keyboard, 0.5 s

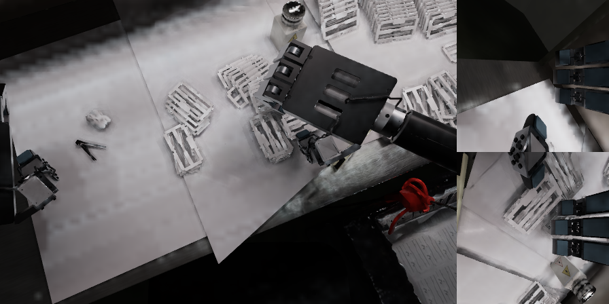R 125 507 214, 18 97 18, 37 10 -92, 39, tips -108 -62 134, -112 -116 132, -81 -126 131, -58 -145 125. L -335 433 148, -45 86 25, -59 -49 64, 43, tips -108 65 132, -109 113 132, -85 132 132, -61 151 125. Camera 547, 0 96 29, 100 0 0

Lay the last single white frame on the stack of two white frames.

R> d9 f14 w8 x1 L> x1
